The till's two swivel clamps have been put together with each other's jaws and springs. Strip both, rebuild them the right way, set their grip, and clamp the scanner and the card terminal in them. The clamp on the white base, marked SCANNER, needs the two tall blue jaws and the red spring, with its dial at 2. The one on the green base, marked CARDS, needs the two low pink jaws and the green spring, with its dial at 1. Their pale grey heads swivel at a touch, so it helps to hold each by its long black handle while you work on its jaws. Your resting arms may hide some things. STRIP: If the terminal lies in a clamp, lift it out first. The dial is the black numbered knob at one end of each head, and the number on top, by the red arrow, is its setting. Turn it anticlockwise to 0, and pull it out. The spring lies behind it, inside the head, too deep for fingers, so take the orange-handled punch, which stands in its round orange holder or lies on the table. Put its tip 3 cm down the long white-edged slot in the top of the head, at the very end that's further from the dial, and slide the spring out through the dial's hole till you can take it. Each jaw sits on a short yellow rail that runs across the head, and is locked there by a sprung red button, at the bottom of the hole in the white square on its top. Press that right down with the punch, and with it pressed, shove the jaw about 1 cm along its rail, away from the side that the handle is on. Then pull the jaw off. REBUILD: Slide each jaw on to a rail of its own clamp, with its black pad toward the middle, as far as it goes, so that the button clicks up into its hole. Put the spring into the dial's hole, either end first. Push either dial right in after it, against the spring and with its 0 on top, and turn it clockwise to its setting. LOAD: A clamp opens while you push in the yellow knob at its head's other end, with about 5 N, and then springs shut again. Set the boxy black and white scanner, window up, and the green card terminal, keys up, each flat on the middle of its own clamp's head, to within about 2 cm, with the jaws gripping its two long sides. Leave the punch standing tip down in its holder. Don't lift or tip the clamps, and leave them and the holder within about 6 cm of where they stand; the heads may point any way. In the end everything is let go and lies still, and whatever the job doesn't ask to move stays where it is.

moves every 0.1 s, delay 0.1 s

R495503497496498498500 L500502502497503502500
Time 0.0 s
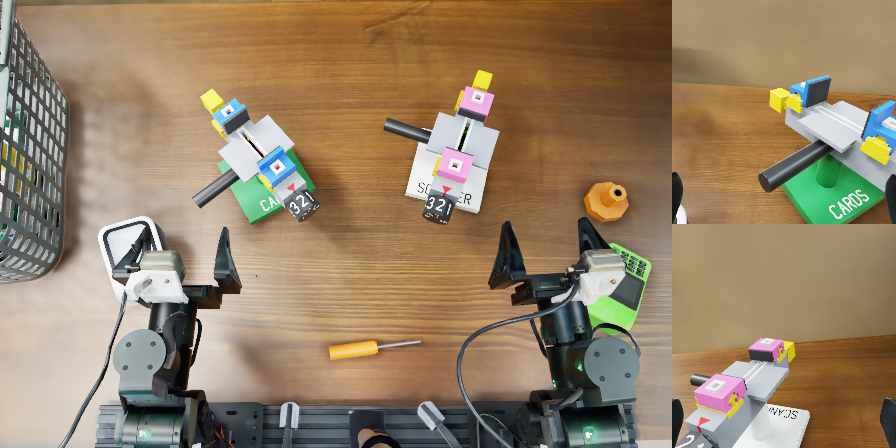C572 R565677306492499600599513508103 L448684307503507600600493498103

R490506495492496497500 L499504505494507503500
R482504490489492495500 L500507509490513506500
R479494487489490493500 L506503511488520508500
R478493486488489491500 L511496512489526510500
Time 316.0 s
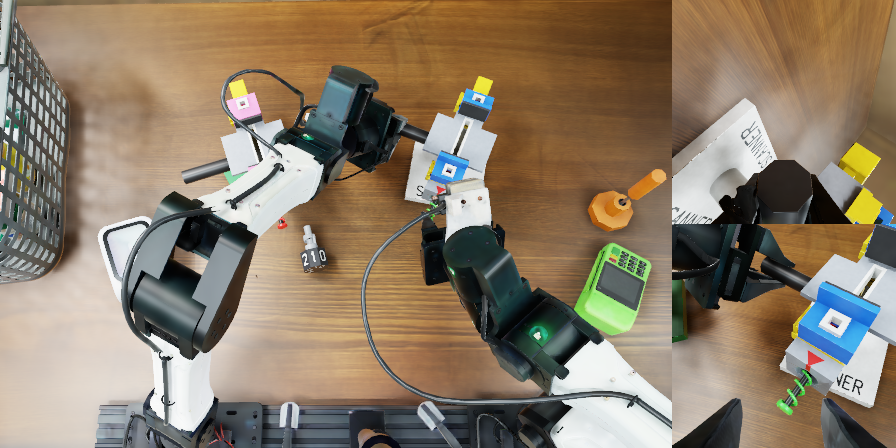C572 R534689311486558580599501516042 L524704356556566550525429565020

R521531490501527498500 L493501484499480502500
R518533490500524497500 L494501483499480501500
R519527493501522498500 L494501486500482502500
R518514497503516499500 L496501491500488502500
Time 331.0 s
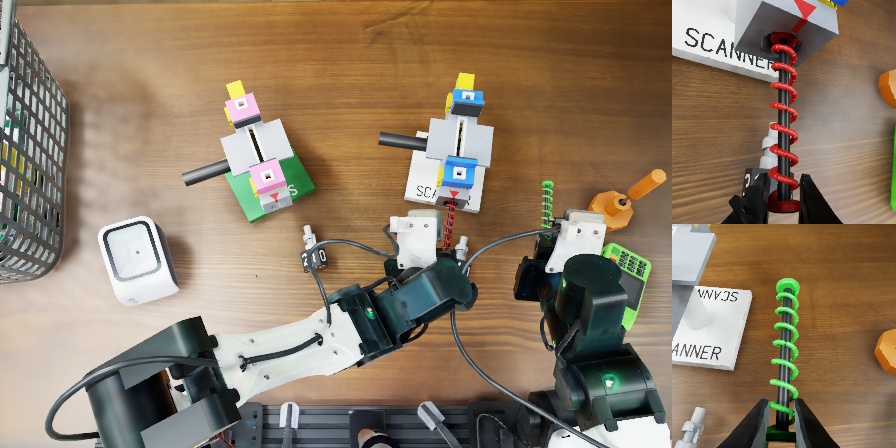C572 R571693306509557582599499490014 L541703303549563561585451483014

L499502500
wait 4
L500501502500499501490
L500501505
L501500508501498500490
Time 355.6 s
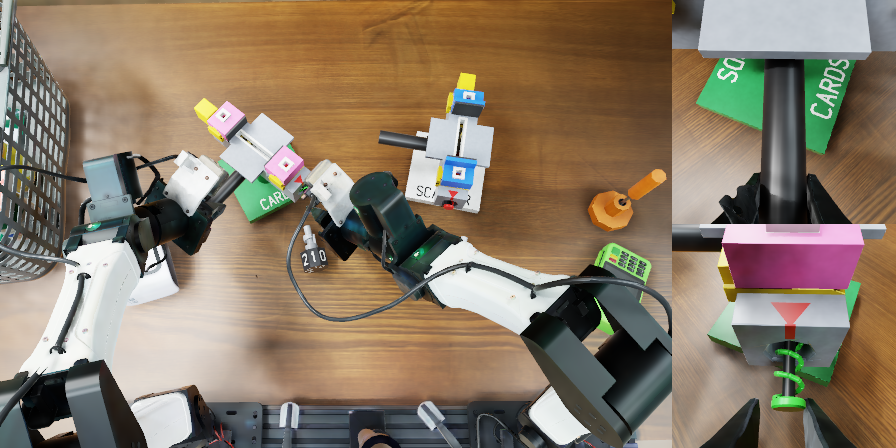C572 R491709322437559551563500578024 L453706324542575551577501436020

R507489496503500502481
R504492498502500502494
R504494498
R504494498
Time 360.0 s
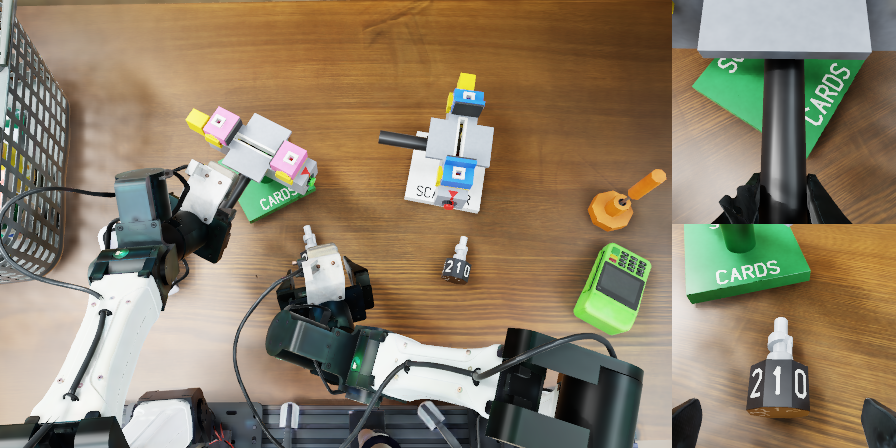C572 R490715300482558580597499523084 L457706321532575557587500451020

hold
hold
R499507503
R497514507
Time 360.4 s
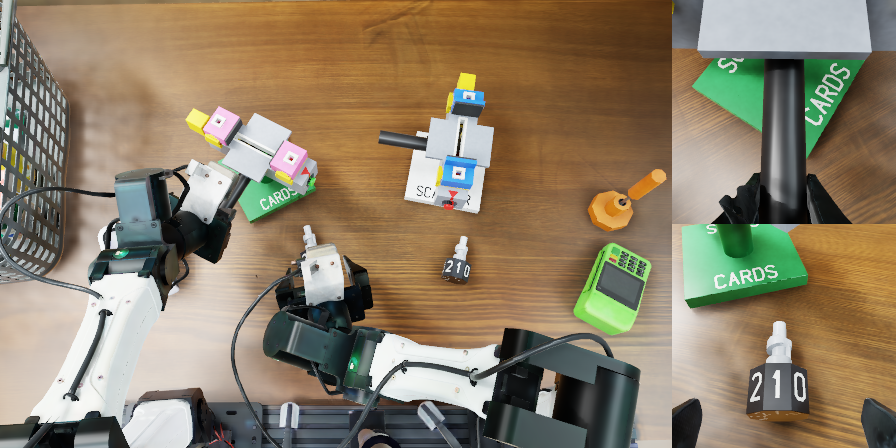C572 R490715301483557580598499522084 L457706321532575557587500451020

R497518509
R498517510
R500512509
R500510508
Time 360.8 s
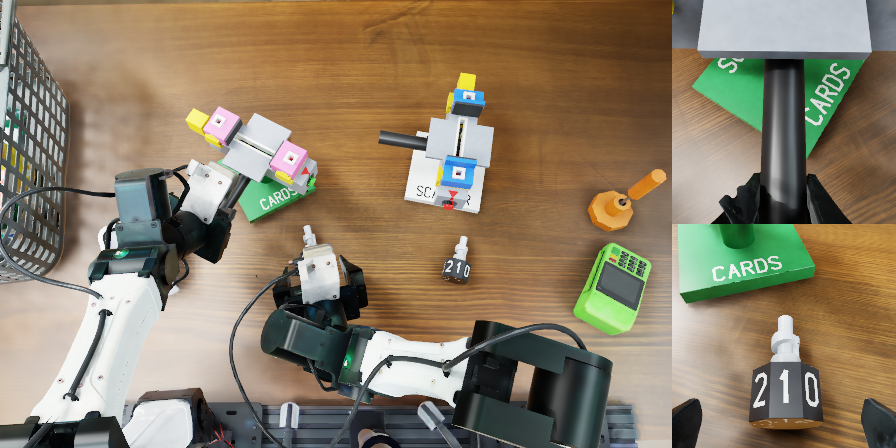C572 R489720303483556581598499521084 L457706321532575557587500451020

R498509507
R498510507
R498507505
R498506505
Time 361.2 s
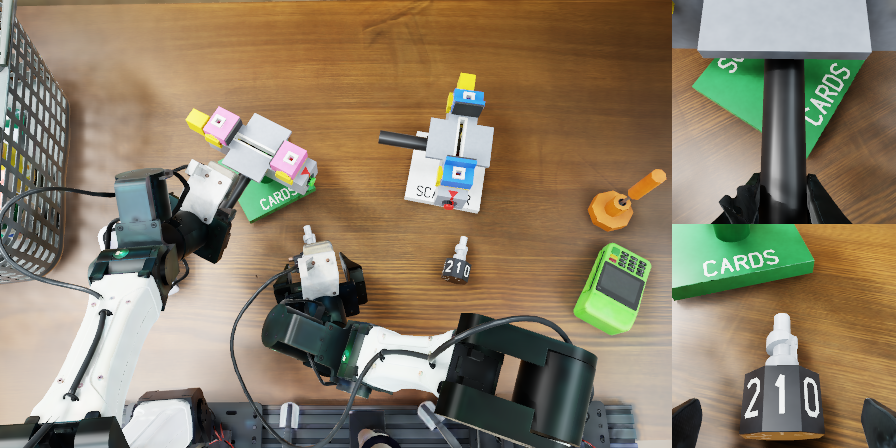C572 R489723304484556581598498521084 L457706321532575557587500451020

R497506506
R497508507
R498508507
R498505505
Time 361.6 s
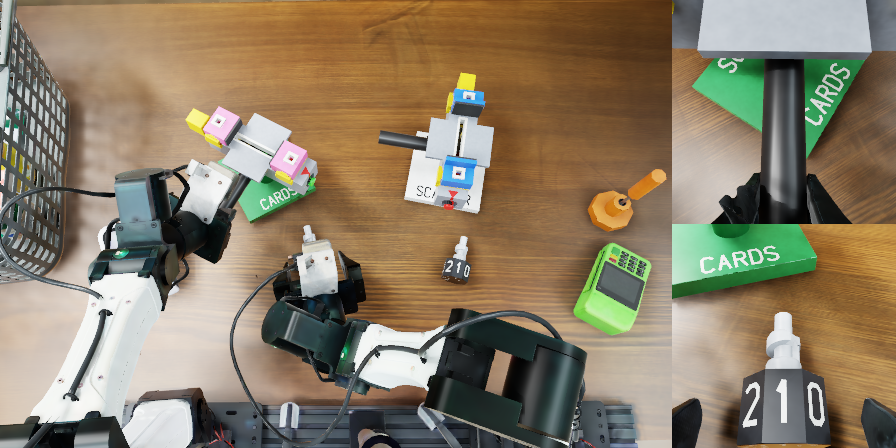C572 R488724305484556581598498521084 L457706321532575557587500451020

R498503504
R498501503
R499501503
R499501502
R499501502
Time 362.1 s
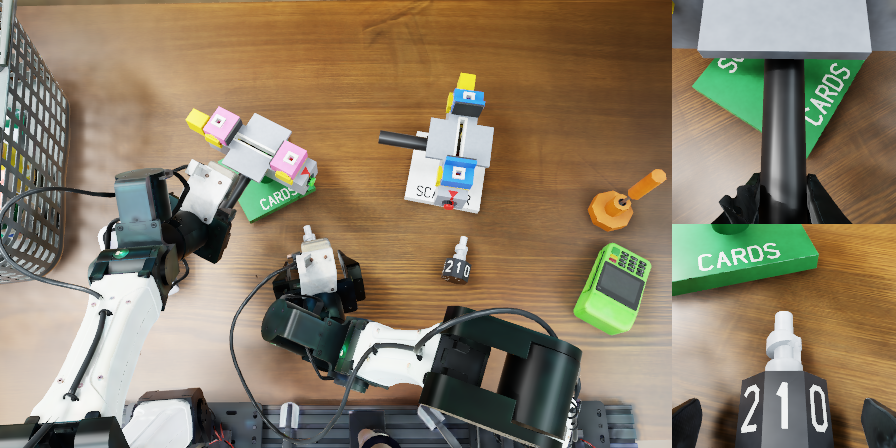C572 R488725306483556581598498521084 L457706321532575557587500451020

R499501502
hold
hold
hold
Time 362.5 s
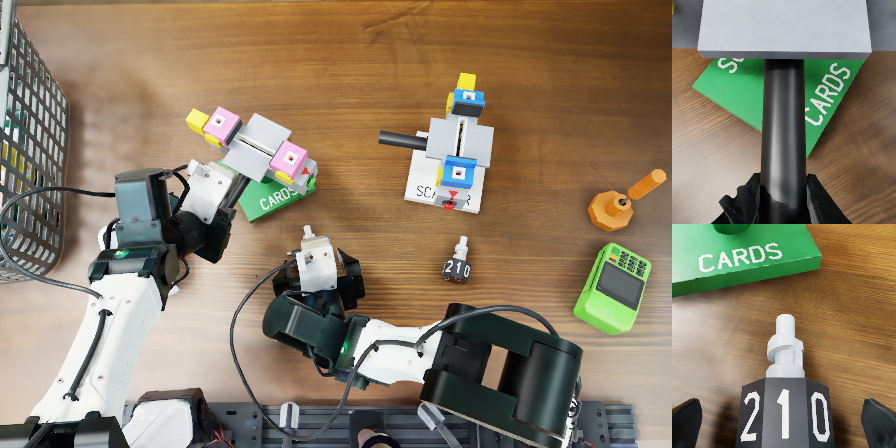C572 R488725306482557580597499522084 L457706321532575557587500451020

hold
hold
R501500500500500500460
R501500500500500500460
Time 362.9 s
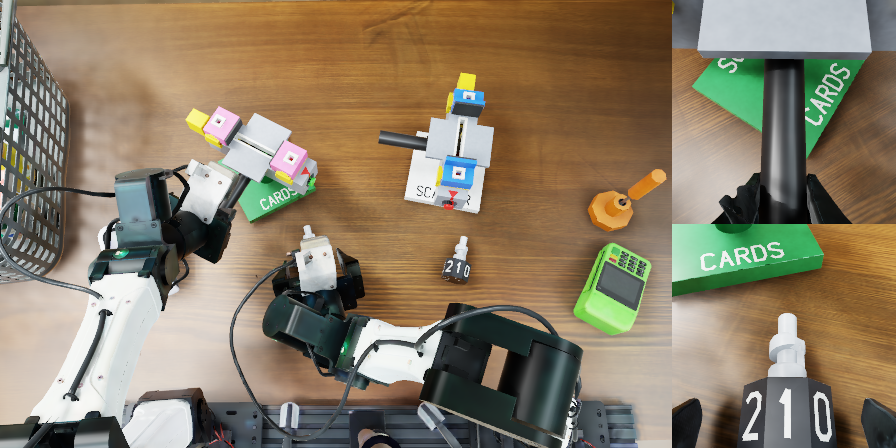C572 R488725306482557580597499523054 L457706321532575557587500451020

R501500500500500500461
R501500500500500500480
R501500499500500500486
R501500499500500500486
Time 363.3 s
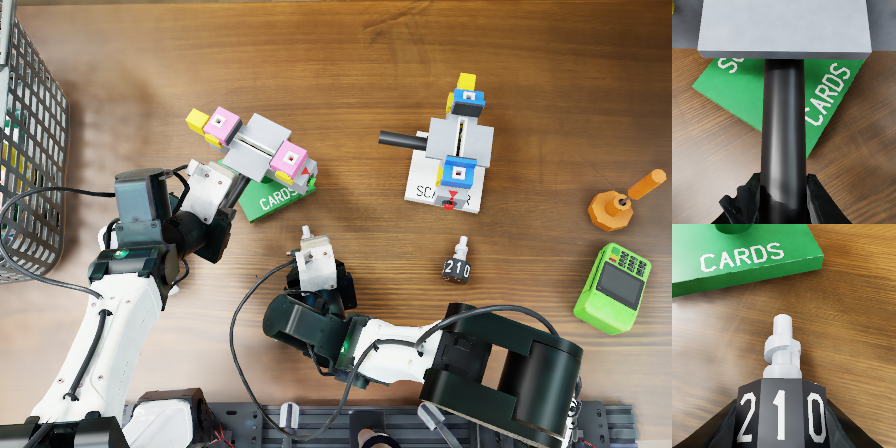C572 R488725306482557580597499523040 L457706321532575557587500451020

R501500499500500500486
R501490499
R501480499
R501470500
R496462501502500503490
R493466503502500505490
R492474503502500505490
